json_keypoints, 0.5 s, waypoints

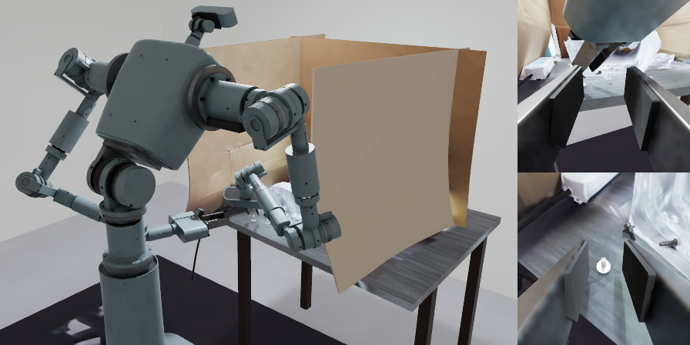R 426 57 54, 65 37 -67, 49 -87 0, 30. L 280 73 68, 93 -37 0, -37 -93 0, 36. Camera -983 -1142 878, 72 60 -34, 64 -77 0
{"right": {"points": [348.2, 13.3, 134.4, 413.8, 78.9, 54.3, 438.2, 35.6, 54.3]}, "left": {"points": [168.6, 117.3, 67.9, 269.7, 46.9, 67.9, 290.3, 98.5, 67.9]}}

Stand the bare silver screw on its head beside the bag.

{"right": {"points": [325.7, 0.9, 155.2, 391.2, 67.6, 75.9, 416.3, 24.0, 75.9]}, "left": {"points": [168.7, 117.3, 67.9, 269.6, 46.5, 67.9, 290.6, 98.9, 67.9]}}
